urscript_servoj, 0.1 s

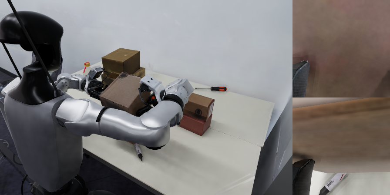R joints -35 -90 24 0 52 4 84, 235 -171 194, -1 77 -64, 100 6 5, 65. L joints -34 27 -8 -31 -47 57 -43, 229 -41 204, 5 -100 -8, -98 -7 18, 67. Camera -273 -499 595, 73 46 -51, 53 -85 1
servoj([-0.6190, -1.5691, 0.4254, -0.0031, 0.9127, 0.0678, 1.4637]) # right
rq_move(52) # right
servoj([-0.5874, 0.4732, -0.1387, -0.5474, -0.8186, 0.9876, -0.7444]) # left
rq_move(46) # left

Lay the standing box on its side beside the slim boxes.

servoj([-0.4546, -1.6608, 0.3285, 0.0919, 0.9703, -0.2076, 1.4677]) # right
rq_move(50) # right
servoj([-0.6632, 0.3831, -0.3007, -0.5268, -0.6745, 0.8839, -0.6889]) # left
rq_move(50) # left
